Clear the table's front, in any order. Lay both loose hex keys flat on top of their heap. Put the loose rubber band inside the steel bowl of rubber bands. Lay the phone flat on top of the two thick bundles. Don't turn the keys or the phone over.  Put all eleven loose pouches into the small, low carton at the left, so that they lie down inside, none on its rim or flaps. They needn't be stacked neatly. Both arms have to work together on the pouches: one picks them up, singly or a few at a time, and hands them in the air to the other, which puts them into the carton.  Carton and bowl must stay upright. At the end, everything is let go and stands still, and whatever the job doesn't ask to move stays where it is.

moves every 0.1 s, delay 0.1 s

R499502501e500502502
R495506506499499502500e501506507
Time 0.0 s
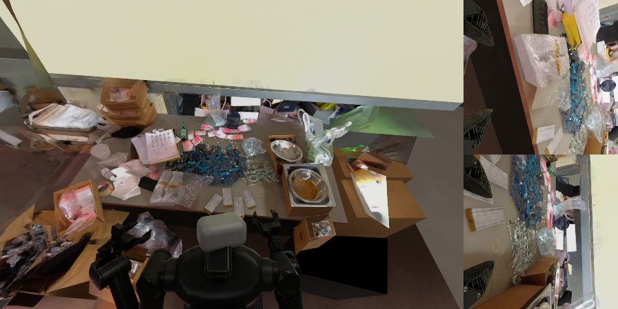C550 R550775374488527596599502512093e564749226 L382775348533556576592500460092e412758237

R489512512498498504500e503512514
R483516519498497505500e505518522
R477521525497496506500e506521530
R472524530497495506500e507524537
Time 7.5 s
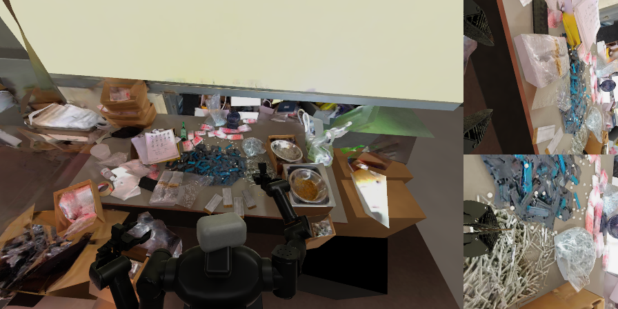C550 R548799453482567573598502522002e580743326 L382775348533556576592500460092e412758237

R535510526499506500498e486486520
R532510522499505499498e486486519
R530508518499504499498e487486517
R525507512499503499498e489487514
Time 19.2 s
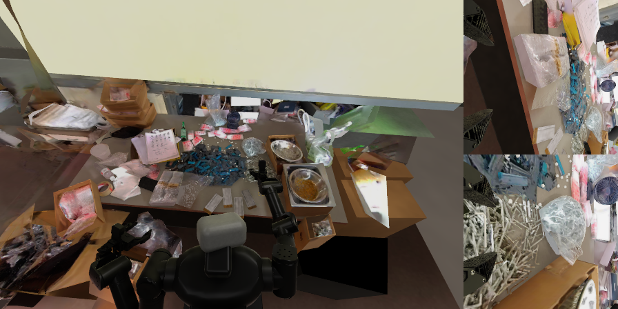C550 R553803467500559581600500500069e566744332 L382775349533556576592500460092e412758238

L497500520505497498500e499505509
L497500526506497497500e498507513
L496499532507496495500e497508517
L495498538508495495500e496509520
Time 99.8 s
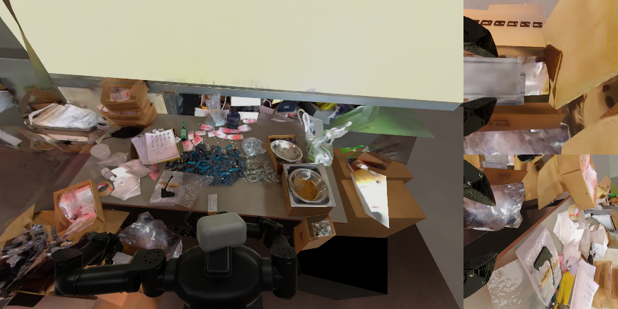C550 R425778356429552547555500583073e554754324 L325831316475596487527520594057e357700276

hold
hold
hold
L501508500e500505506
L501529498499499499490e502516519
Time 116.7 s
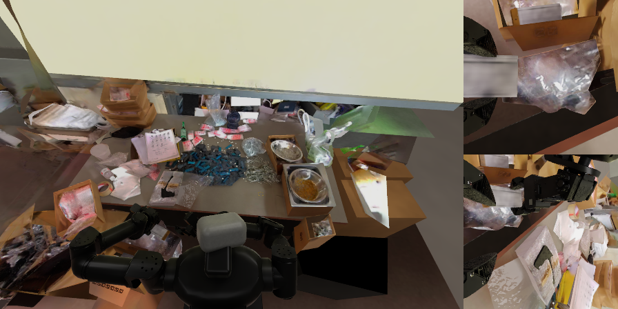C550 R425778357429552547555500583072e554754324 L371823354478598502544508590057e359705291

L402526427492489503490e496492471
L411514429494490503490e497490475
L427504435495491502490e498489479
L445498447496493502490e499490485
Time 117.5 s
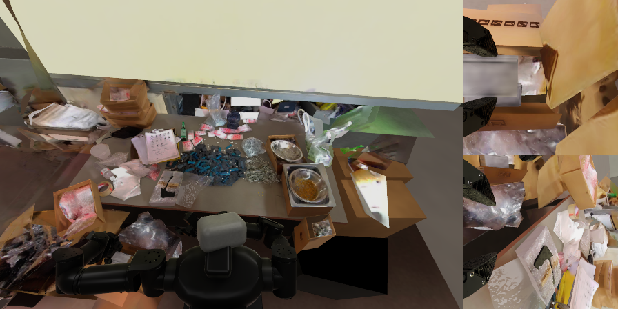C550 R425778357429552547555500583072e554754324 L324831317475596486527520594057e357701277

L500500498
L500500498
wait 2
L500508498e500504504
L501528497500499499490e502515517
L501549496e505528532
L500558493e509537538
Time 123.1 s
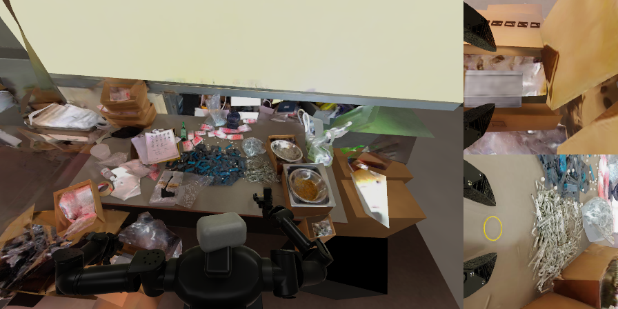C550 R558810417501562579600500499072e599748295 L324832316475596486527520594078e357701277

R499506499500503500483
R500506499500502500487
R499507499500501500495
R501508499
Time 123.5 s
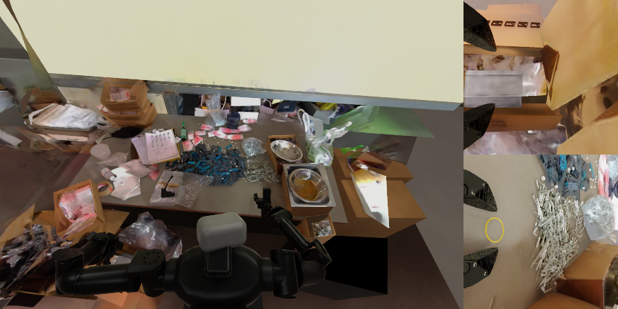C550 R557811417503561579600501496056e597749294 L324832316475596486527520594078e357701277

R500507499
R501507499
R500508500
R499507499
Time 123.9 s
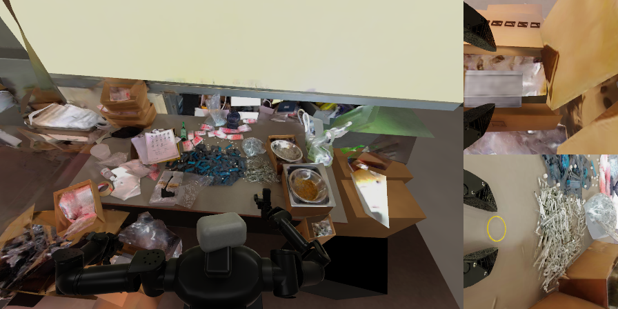C550 R557814417503561579600500495056e597750294 L324832316475596486527520594078e357701277

R499507499
R500510498
R500510497
R500500500500500500500
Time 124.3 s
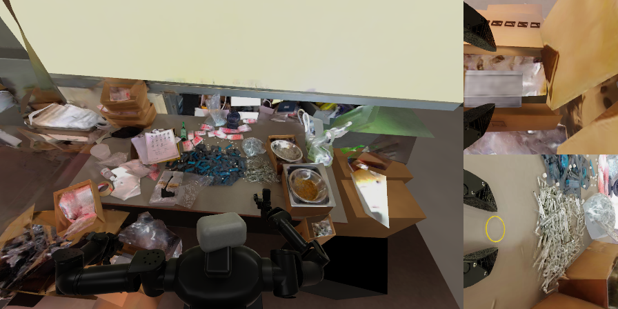C550 R557814418503560580600501495056e596751294 L324832316475596486527520594078e357701277

R500500500
hold
hold
R500502499500500500463
R500503499500500500463
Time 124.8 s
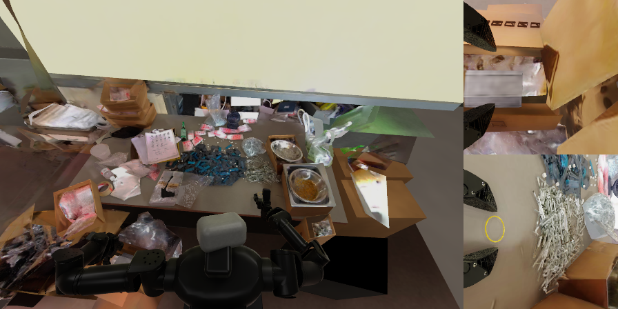C550 R557814418503560580600501495053e596751294 L324832316475596486527520594078e357701277

R500503499500500500471
R500504498499500500479
R500483498499500500479
R500462498499500500479
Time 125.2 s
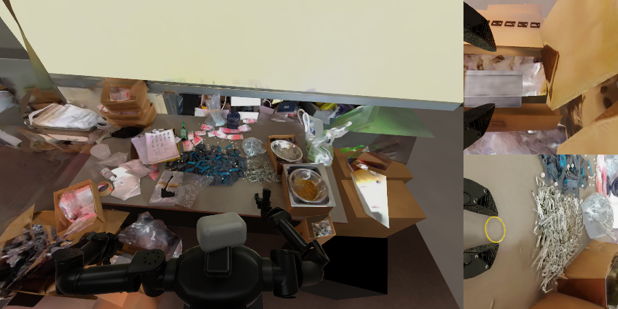C550 R557813418503560580600501495042e596750294 L324832316475596486527520594078e357701277

R500445503
R500441505
R500443504
R501443504
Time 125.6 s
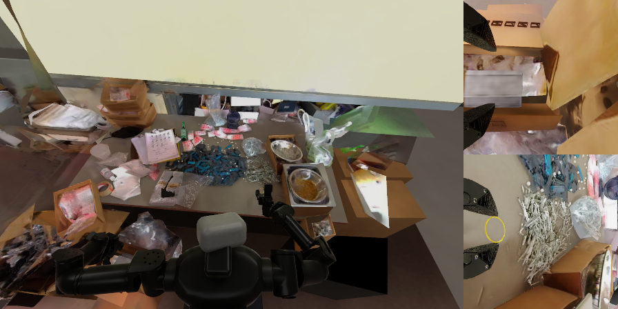C550 R557795417503562579600501495042e601745296 L324832316475596486527520594078e357701277

R501443504
R501443504
R501463504
R501484504
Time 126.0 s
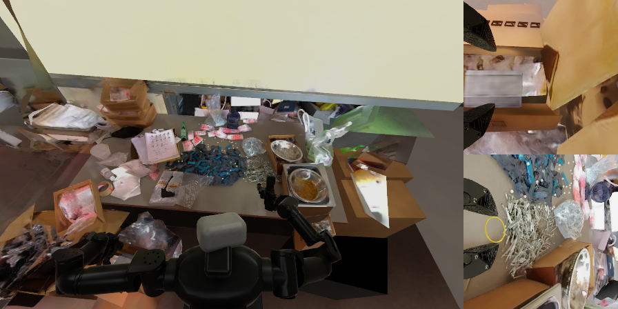C550 R557775418503561579600501495042e605739299 L324832316475596486527520594078e357701277

hold
hold
R516498502499501499490e504495499
R554494505494505497490e511485498
R597483505491510497490e518474497
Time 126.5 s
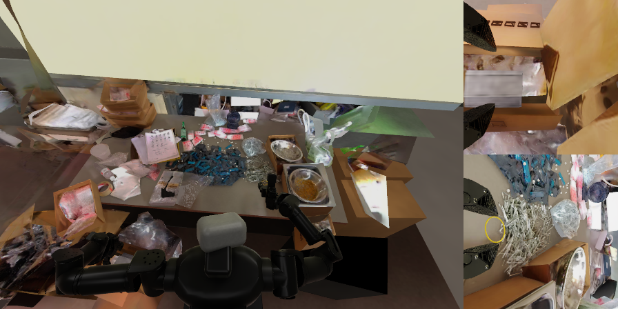C550 R562774418504563578600500494042e606737300 L324832316475596486527520594078e357701277

R613466502492513500490e520468495
R599458495494511503490e518469494
R563465494497507504490e512478496
R528481498500504502490e505490498
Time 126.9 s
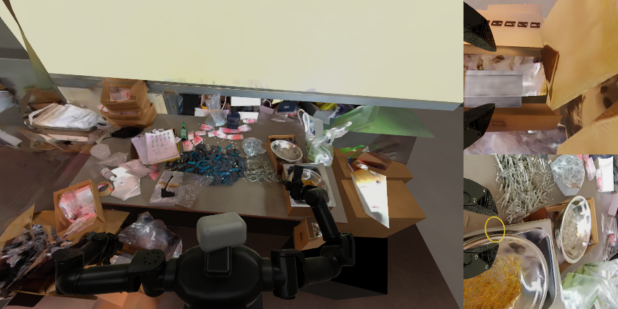C550 R599763417514572568598499481042e613727298 L324832316475596486527520594078e357701277

R505495500
hold
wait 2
R505505502e500500500
R519520504499501501490e500501499
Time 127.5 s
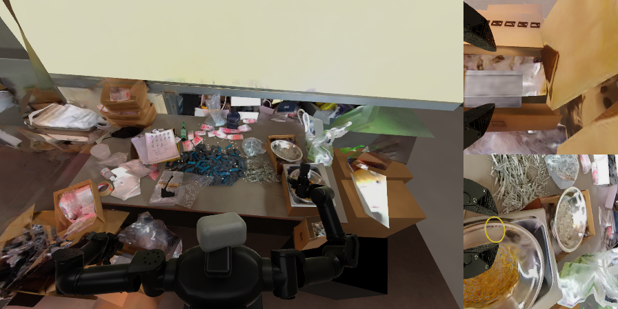C550 R603761417514572568598500480042e614725297 L324832316475596486527520594078e357701277

R537538504497503502490e500501497
R550551500495504502490e500502496
R553553494495504501490e500502496
R547547489495503500490e500502496
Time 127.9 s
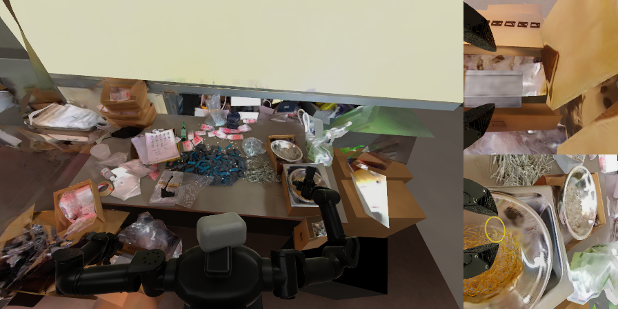C550 R618775418514574566597502477042e614725297 L324832316475596486527520594078e357701277

R532533489496502499490e500501497
R515514494e500500499
R504503499
R501500500
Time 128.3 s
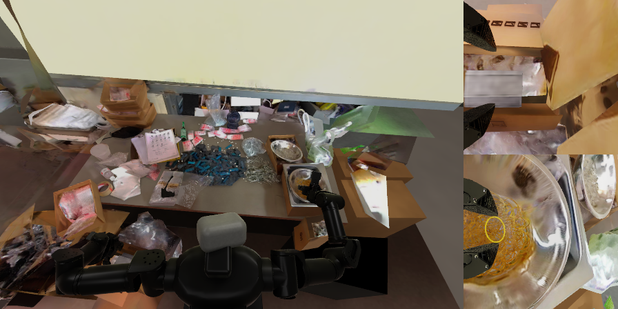C550 R628786416516577562597500474042e614726296 L324832316475596486527520594078e357701277

hold
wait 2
R501500500500500500517
R501500500500500500517
R501500500500500500514
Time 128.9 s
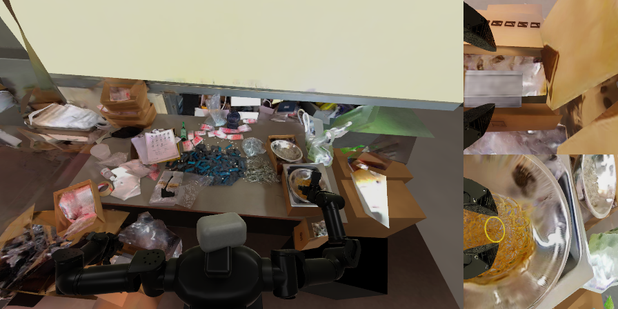C550 R628786416516577562597500474047e614726296 L324832316475596486527520594078e357701277

R501500500500500500506
hold
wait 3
R500478500
R500455500
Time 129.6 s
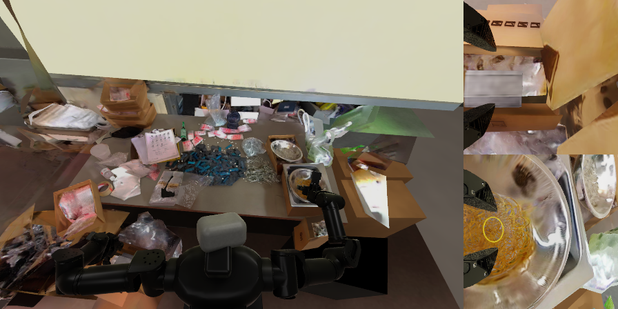C550 R628785415516577561597500475057e614725296 L324832316475596486527520594078e357701277

R502437504
R501437504
R500462504
R501485504
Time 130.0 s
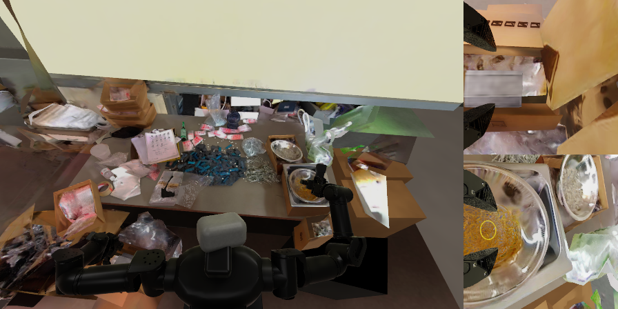C550 R628765415516577562597500475057e616719298 L324832316475596486527520594078e357701277

hold
hold
hold
hold
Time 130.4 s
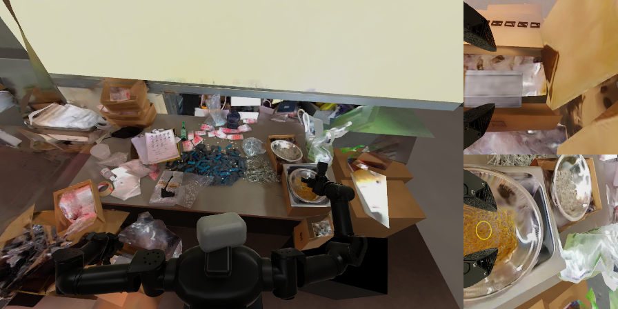C550 R628763416516577562597501475057e616718299 L324832316475596486527520594078e357701277

hold
hold
hold
hold
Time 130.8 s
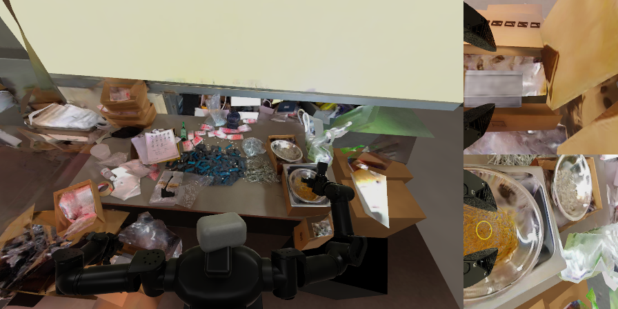C550 R628763416516577562597500474057e616718299 L324832316475596486527520594078e357701277

hold
hold
hold
hold
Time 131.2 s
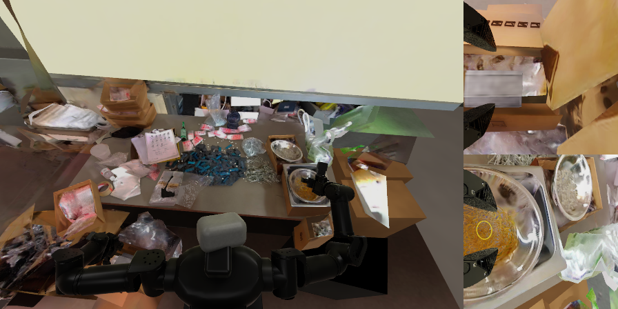C550 R628763416516577562597500474057e616718299 L324832316475596486527520594078e357701277

done
